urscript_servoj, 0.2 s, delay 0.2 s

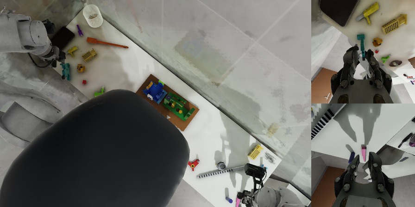R joints -113 46 69 -116 21 -5 34, 225 -443 43, -14 -3 -99, 41 -91 -3, 25. L joints 73 39 -29 -126 -59 20 -23, 156 496 101, 2 3 -100, 71 -70 0, 22. Camera 156 -38 994, 14 12 -98, 65 -76 0
servoj([-1.9770, 0.7951, 1.2004, -2.0291, 0.3615, -0.0884, 0.5937]) # right
rq_move(201) # right
servoj([1.2698, 0.6877, -0.5118, -2.2015, -1.0231, 0.3534, -0.4097]) # left
rq_move(208) # left

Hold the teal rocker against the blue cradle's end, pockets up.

rq_move(199) # right
servoj([1.2544, 0.6692, -0.4827, -2.2045, -1.0819, 0.3835, -0.3670]) # left
rq_move(209) # left
